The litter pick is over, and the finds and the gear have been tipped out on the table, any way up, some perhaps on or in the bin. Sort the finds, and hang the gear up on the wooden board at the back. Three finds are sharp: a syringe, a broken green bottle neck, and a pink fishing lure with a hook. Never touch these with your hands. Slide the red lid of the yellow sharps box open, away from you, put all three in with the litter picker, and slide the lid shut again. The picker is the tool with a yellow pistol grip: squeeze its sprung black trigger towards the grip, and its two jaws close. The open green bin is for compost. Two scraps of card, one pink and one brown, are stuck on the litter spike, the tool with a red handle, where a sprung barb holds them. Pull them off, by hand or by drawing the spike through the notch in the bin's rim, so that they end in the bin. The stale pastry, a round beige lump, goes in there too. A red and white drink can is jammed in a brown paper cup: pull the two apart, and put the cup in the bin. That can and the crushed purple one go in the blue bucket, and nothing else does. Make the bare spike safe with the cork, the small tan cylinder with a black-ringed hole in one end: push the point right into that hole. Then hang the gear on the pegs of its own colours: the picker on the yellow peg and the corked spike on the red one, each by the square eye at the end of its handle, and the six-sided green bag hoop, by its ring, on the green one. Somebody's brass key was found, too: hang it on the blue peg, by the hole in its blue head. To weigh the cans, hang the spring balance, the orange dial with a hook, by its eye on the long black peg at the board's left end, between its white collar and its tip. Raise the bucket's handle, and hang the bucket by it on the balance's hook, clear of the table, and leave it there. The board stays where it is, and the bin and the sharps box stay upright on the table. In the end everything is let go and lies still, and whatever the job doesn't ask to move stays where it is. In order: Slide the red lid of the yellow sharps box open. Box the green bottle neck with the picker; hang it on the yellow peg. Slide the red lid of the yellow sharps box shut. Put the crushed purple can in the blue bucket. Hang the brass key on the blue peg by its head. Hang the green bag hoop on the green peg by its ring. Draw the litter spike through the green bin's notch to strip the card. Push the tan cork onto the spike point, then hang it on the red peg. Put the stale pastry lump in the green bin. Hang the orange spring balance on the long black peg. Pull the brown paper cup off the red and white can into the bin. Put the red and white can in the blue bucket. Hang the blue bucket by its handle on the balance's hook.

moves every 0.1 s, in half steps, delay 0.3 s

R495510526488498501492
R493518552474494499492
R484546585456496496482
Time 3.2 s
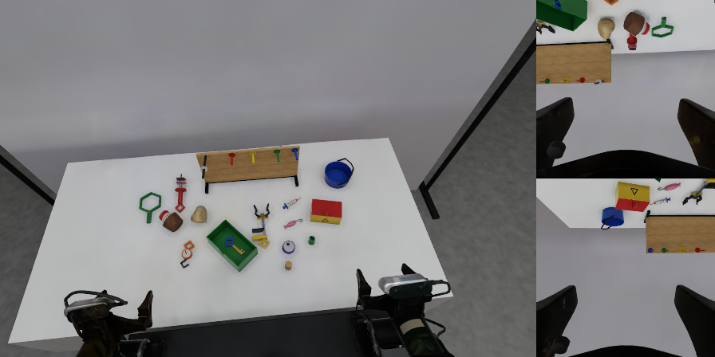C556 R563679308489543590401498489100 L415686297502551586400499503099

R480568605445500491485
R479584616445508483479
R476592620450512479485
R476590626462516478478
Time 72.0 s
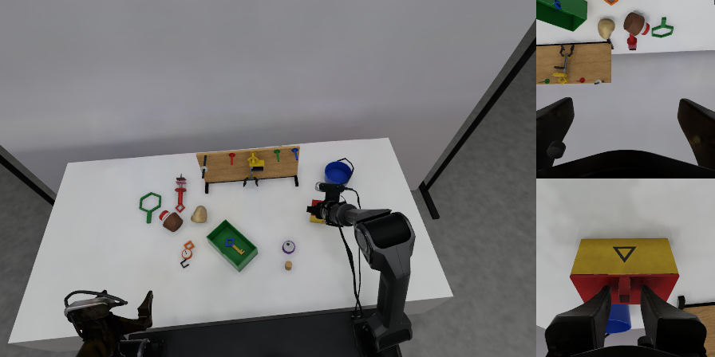C556 R547743380506587550401499514029 L415686297502551586400499503099

hold
R500486498
R499472494
R486462479496496500505
R475462463494494499505
R444486438484480498515
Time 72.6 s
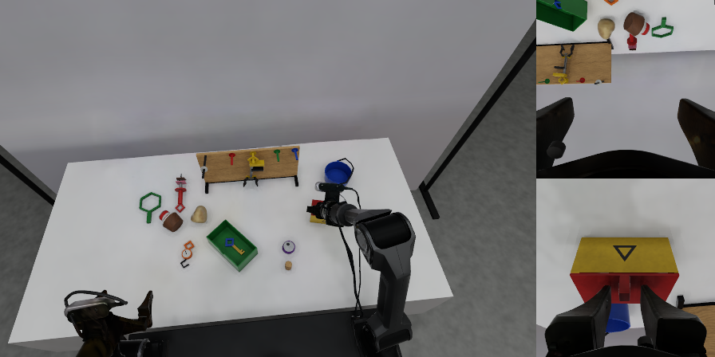C556 R547741380506586550401500513029 L415686297502551586400499503099

R419510420478470496513
R399530406474460495519
R387540401472458497513
R389540403472456499511
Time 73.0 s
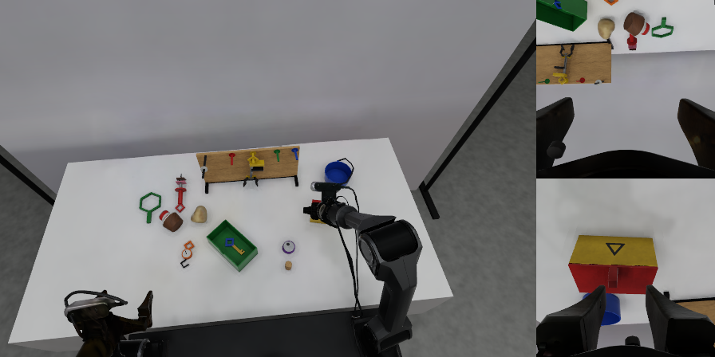C556 R541736374504588547400501506043 L415686297502551586400499503099

R395544405474458499506
R419538424478468500500
R441528446484478500500
R468516473492488501500
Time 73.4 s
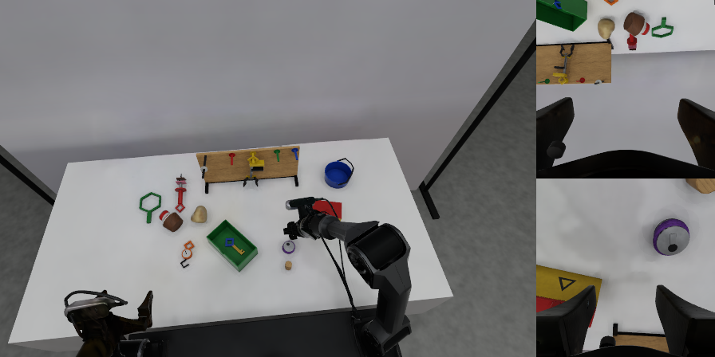C556 R521742357494595532402501478063 L415686297502551586400499503099

R485510488496496500500
R494508495
R496508498
R498506500
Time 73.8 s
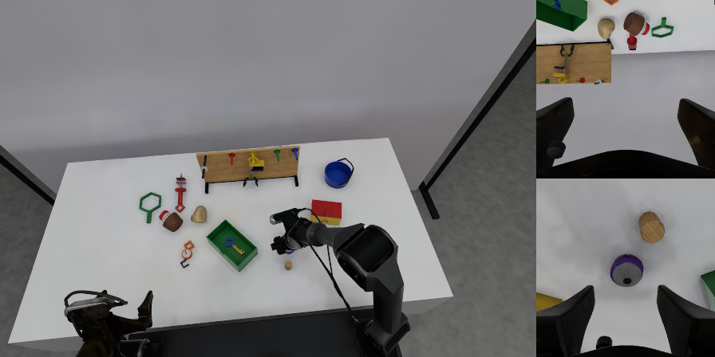C556 R514745351491596526405500468064 L415686297502551586400499503099

R498506500
R498504500
hold
hold
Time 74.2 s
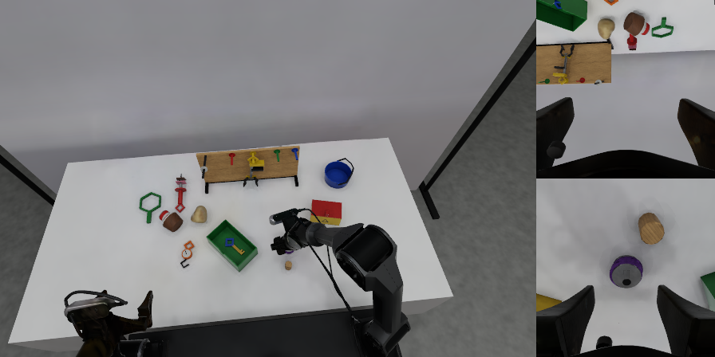C556 R514745351492596525405500469064 L415686297502551586400499503099

hold
R500510500
R500520502
R498532504
R493540507
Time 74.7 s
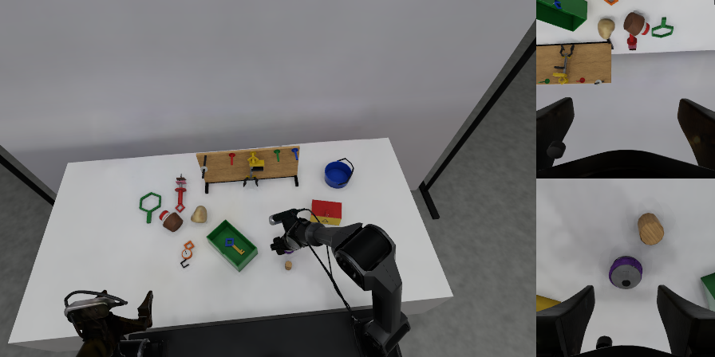C556 R514746351492597525405500469064 L415686297502551586400499503099

R493540511
R493538511
R493526509
R493518509
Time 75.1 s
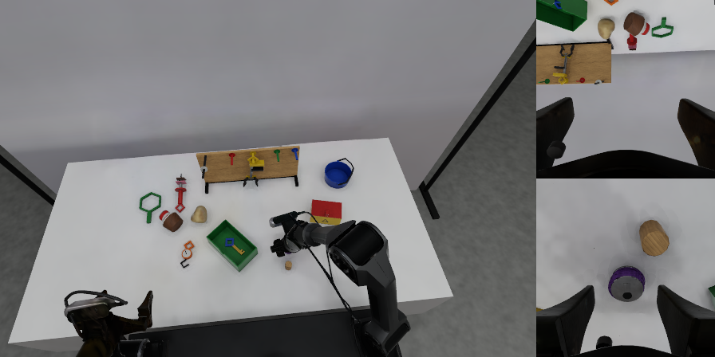C556 R514752350493597524405501470064 L415686297502551586400499503099

R493506509
R493502507
R493498507
R493498505
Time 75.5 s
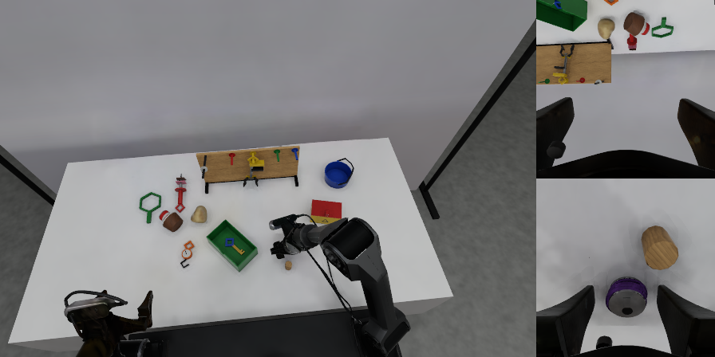C556 R514756351493597524405501470064 L415686297502551586400499503099

R495498506
R495498506
R496498504
hold
hold
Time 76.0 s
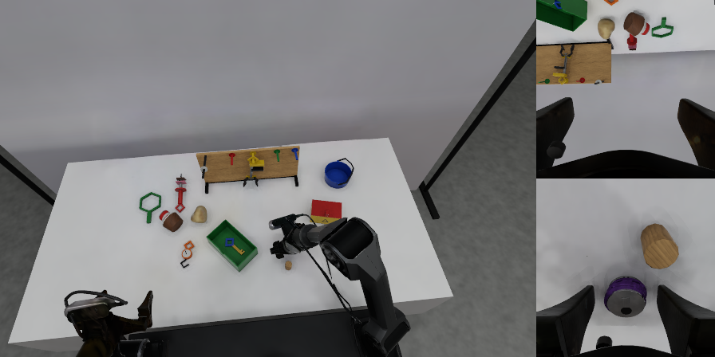C556 R514756351493597524405500469064 L415686297502551586400499503099

hold
hold
R502500500500500500469
R502500500500500500469
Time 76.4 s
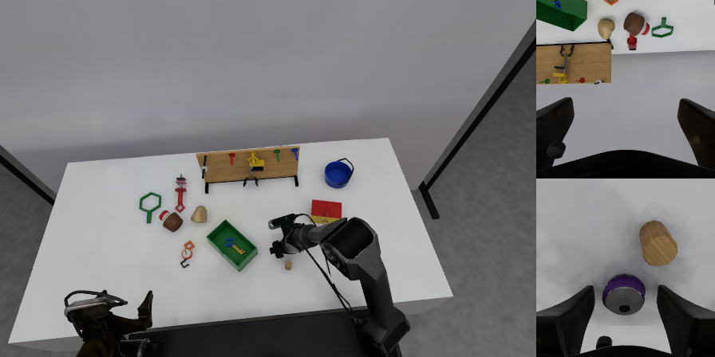C556 R513756352492596525405500469064 L415686297502551586400499503099

R502486500500500500482
R502472500500500500491
R502452500500500500491
R504434500498502500491
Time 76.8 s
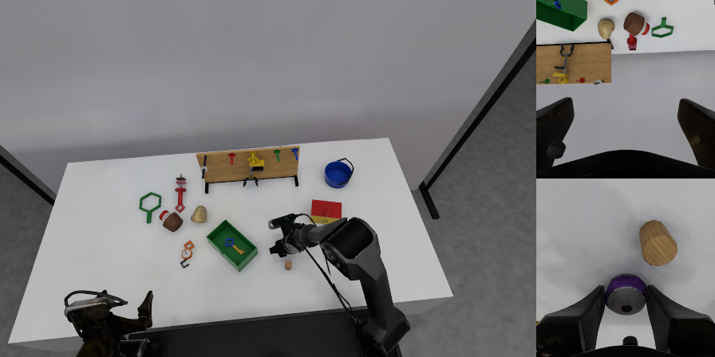C556 R513756352492596525405500468042 L415686297502551586400499503099

R504440500
R502452500
R504472500
R504482500
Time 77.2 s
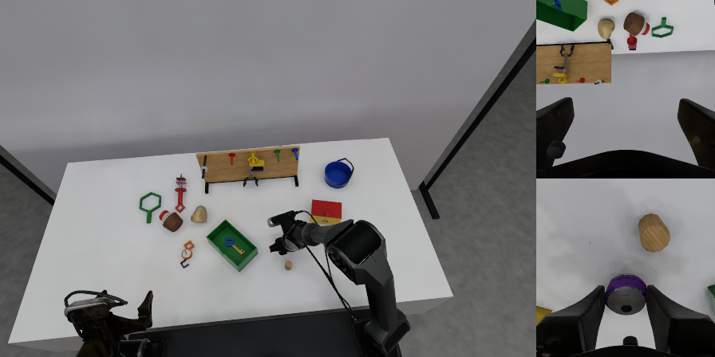C556 R513749352492597525406500467042 L415686297502551586400499503099

R504488500
R504490502
R504490502
R504490502
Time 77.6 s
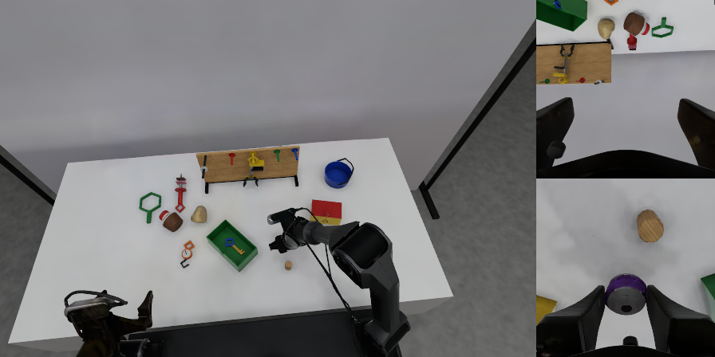C556 R513746352492597524406501467042 L415686297502551586400499503099

R502492502
R502494502
hold
hold
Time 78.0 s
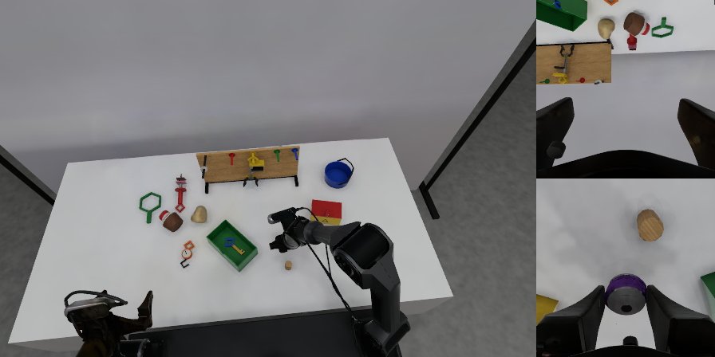C556 R513746352492597524405500468042 L415686297502551586400499503099

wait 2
R508488523502510500490
R518476546502518502490
R536464582500532502490
R550458603498542504490
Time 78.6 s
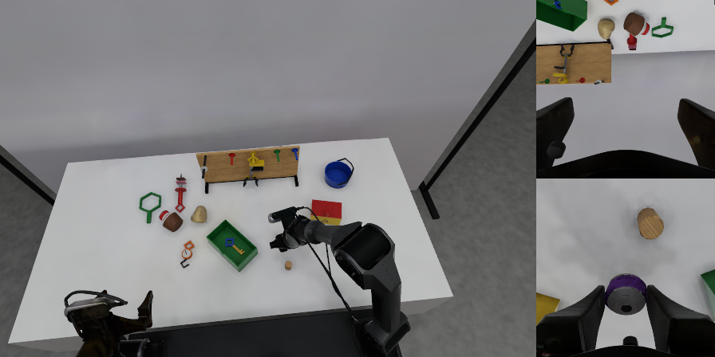C556 R513745352492597524405500469042 L415686297502551586400499503099

R567464617496546504490
R577478618494548503490
R585492615492546503490
R589498613491546505490
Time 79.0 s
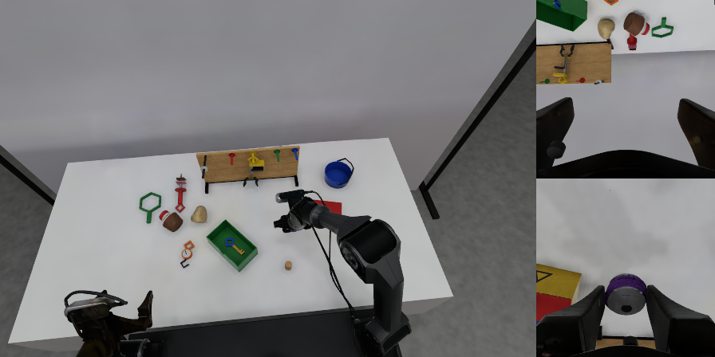C556 R520736370495596528401498489042 L415686297502551586400499503099

R594506612491542507490
R596510612493542507490
R598518608495538508490
R598524606495536508490
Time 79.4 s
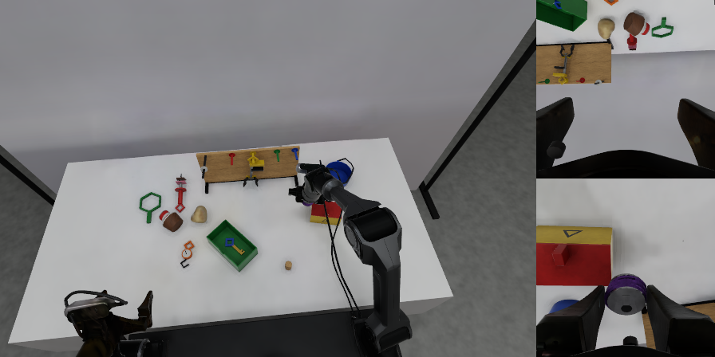C556 R534733391499596527401494515042 L415686297502551586400499503099

R593528599499532508490
R590530591501530508490
R566528567501522506490
R546526547501516506490
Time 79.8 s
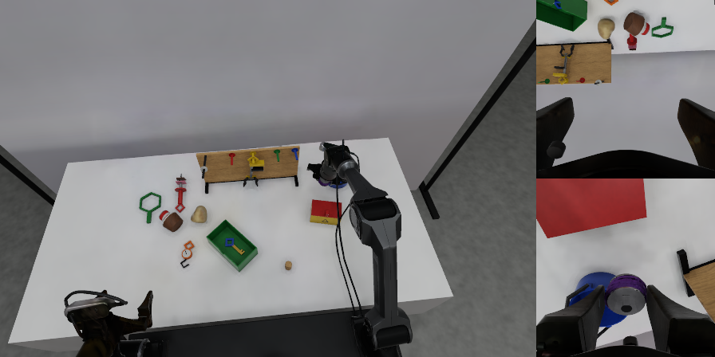C556 R549734408500596527406490533042 L415686297502551586400499503099

R520520520498508504490
R503516506
R498514500
R496512498
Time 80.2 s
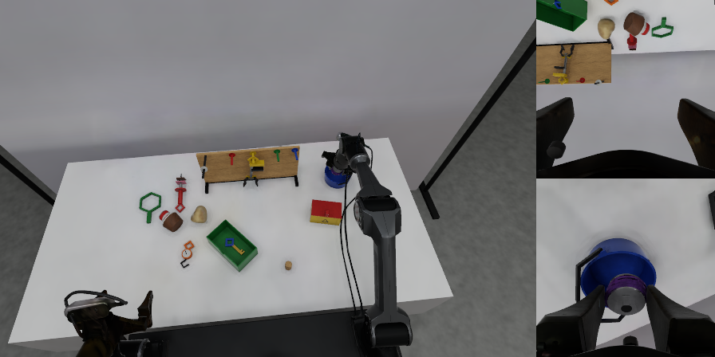C556 R560737420500596529412486544042 L415686297502551586400499503099

R498514498
R498514498
R498512498
R498508500
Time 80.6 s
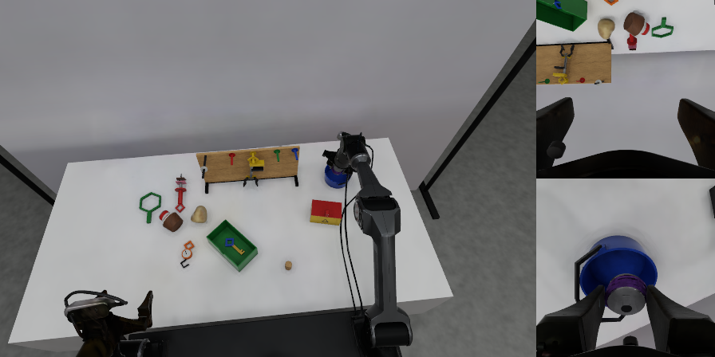C556 R560738421499596528412486545042 L415686297502551586400499503099

hold
hold
hold
hold
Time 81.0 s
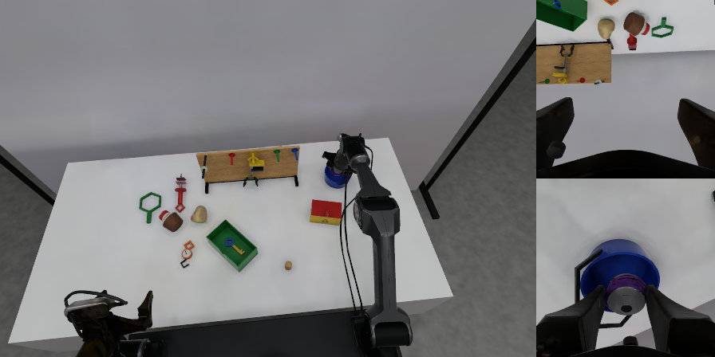C556 R560739420499596527412487545042 L415686297502551586400499503099

R498512500
R496524500
R496542500
R498554500
R500550502
R500540502
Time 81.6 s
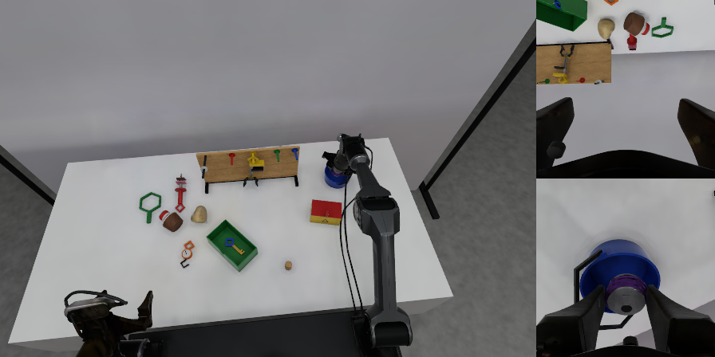C556 R560741420499596527412487546042 L415686297502551586400499503099

R498522502
R498510502
R500504502
R500504502
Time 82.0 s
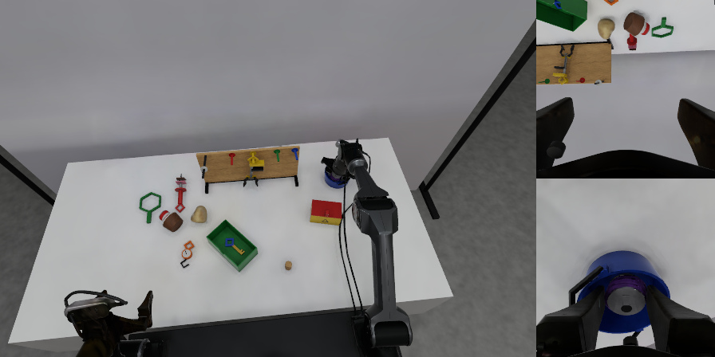C556 R560748420499596527412487546042 L415686297502551586400499503099

R498504502
hold
hold
hold
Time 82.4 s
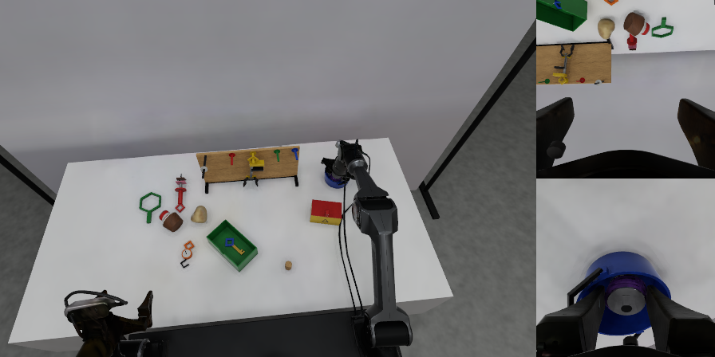C556 R560748420499596527412487546042 L415686297502551586400499503099

hold
hold
R500500500502500500514
R502500500500500500508
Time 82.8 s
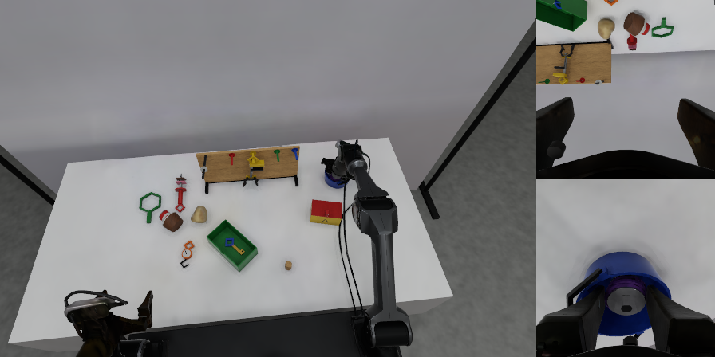C556 R560749420499596528412486546042 L415686297502551586400499503099

hold
R500494502
R500496500
hold
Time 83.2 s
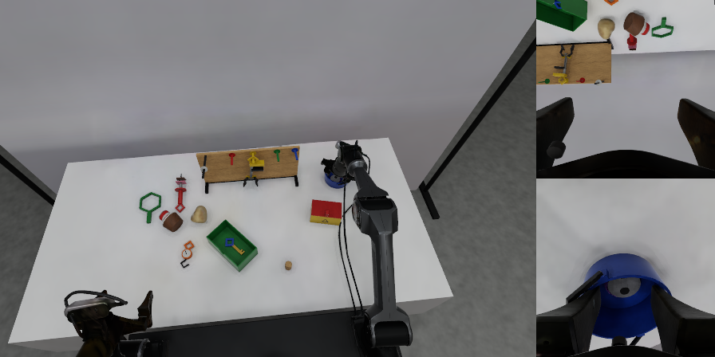C556 R560749420499596528412486546050 L415686297502551586400499503099

hold
hold
hold
hold
hold
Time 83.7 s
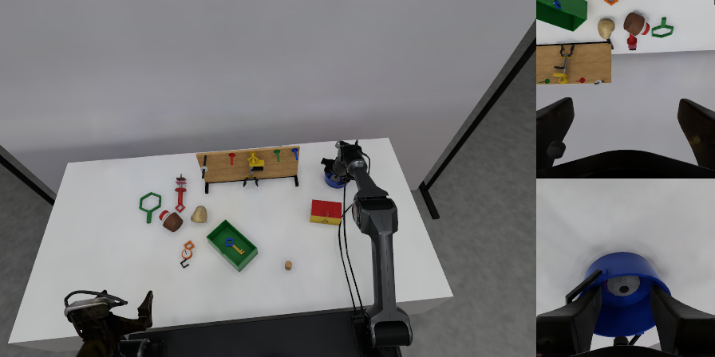C556 R560749420499596528412486546050 L415686297502551586400499503099

R498484500
R496468500
R485438490502496500500
R473410485504492498500
R449390467506482499494
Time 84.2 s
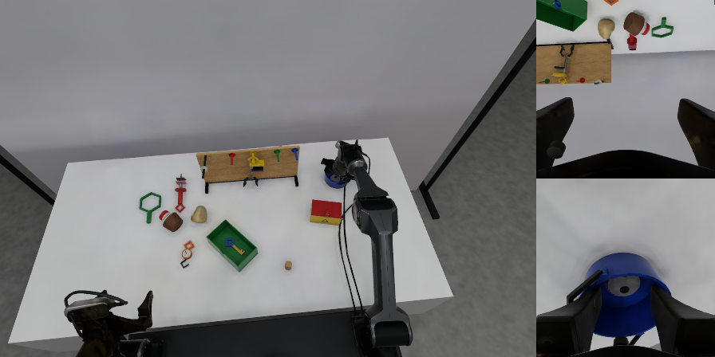C556 R560748420499596527412487546050 L415686297502551586400499503099

R429386449504476496494
R412394433504468496493
R403400426505462494495
R395410419507458495493
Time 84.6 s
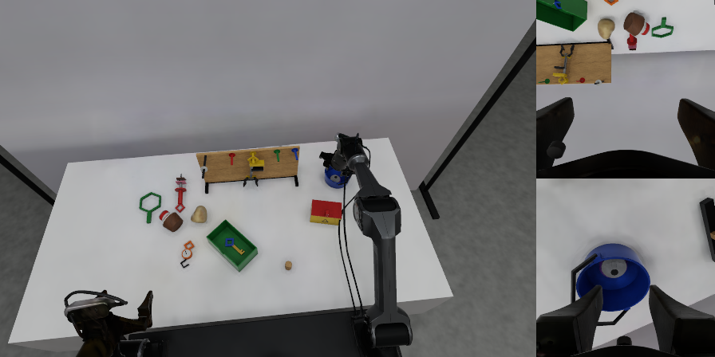C556 R554732416498595530409486540044 L415686297502551586400499503099

R392418417507456495495
R384434412505454494494
R380446410505452494495
R377470404501448494493
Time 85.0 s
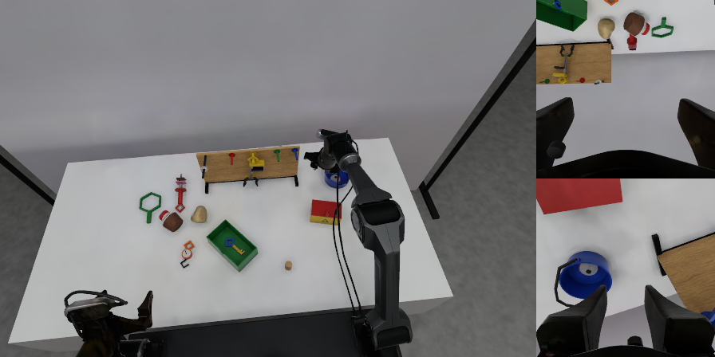C556 R537715404494594532403487519036 L415686297502551586400499503099

R375486401499446492495
R377510402497444490494
R377528402495444489500
R383548404491446487494
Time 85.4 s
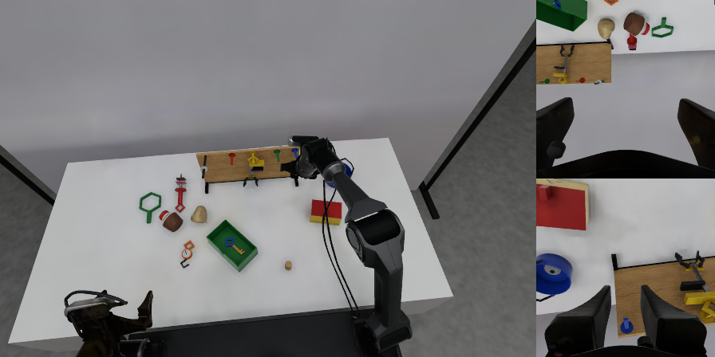C556 R519708392488594532401489494029 L415686297502551586400499503099

R386562409491448487500
R392584413489450485500
R398602418488452483500
R403612424488456483500
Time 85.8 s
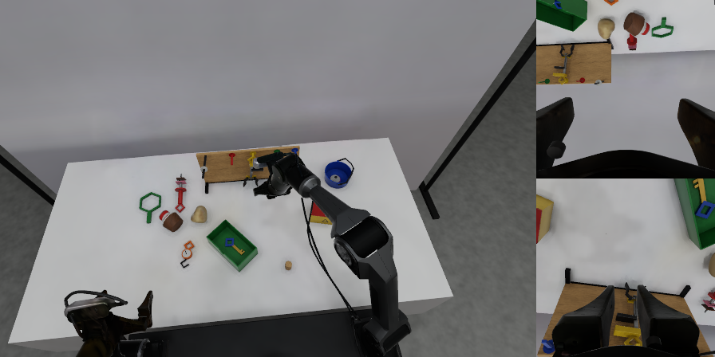C556 R496712375484596524408494461021 L415686297502551586400499503099

R404614430489458485500
R414614437489462487500
R423614442491464487500
R444592456493474491500
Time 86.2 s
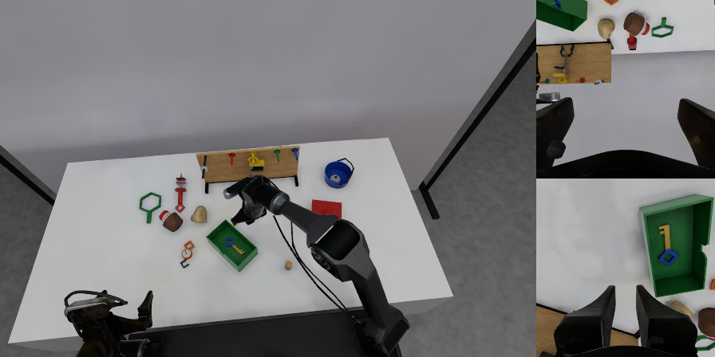C556 R479729361488599513421499439020 L415686297502551586400499503099

R463570470495482493500
R481538486498490496500
R492518497
R498508500
